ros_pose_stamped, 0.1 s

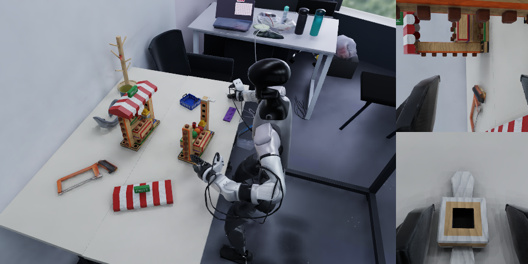R 233 -435 13, 64 -58 -51, -67 -74 1, 50. L 253 192 116, 83 -54 -16, -19 0 -98, 57. Camera 13 864 972, 23 -68 -70, -95 -31 0
right_pose: {position: {x: 0.2327, y: -0.4354, z: 0.0130}, orientation: {x: 0.810, y: -0.311, z: 0.462, w: 0.182}}
right_gripper: {position: 0.0498}
left_pose: {position: {x: 0.2529, y: 0.1920, z: 0.1156}, orientation: {x: -0.395, y: 0.651, z: -0.585, w: 0.279}}
left_gripper: {position: 0.0569}

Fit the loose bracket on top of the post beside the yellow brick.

right_pose: {position: {x: 0.2352, y: -0.4338, z: 0.0129}, orientation: {x: 0.810, y: -0.309, z: 0.465, w: 0.178}}
right_gripper: {position: 0.0492}
left_pose: {position: {x: 0.2530, y: 0.1923, z: 0.1155}, orientation: {x: -0.395, y: 0.651, z: -0.585, w: 0.280}}
left_gripper: {position: 0.0572}
